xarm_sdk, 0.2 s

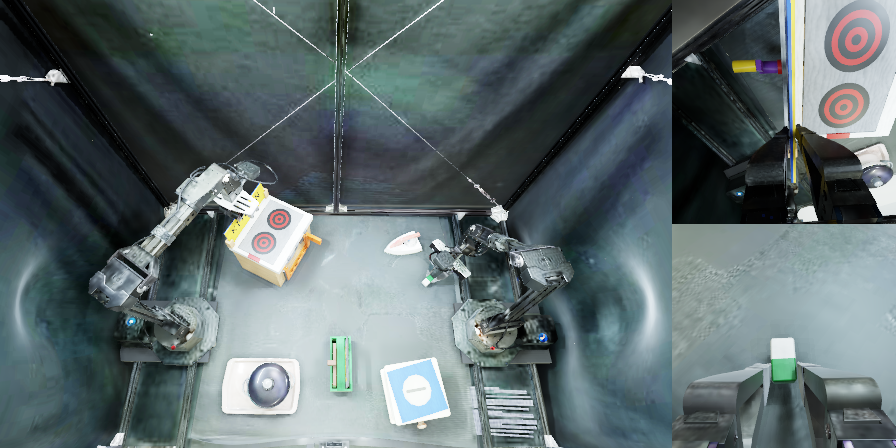R 177 -317 31, -39 51 -76, 80 60 -1, 20. L 279 288 251, 1 0 -100, -45 -89 -1, 5. Camera -219 12 1231, 44 -1 -90, 1 -100 1
right.set_servo_cartesian([176.5, -316.7, 31.0, -179.6, -40.1, 126.9])
right.set_gripper_position(248)
left.set_servo_cartesian([279.1, 288.0, 251.0, -179.7, -0.6, -26.8])
left.set_gripper_position(58)

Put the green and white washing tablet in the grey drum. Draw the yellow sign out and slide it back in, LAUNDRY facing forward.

right.set_servo_cartesian([171.2, -314.8, 65.5, -178.1, -40.2, 125.9])
right.set_gripper_position(0)
left.set_servo_cartesian([279.9, 287.7, 275.3, -179.7, -0.6, -26.7])
left.set_gripper_position(0)
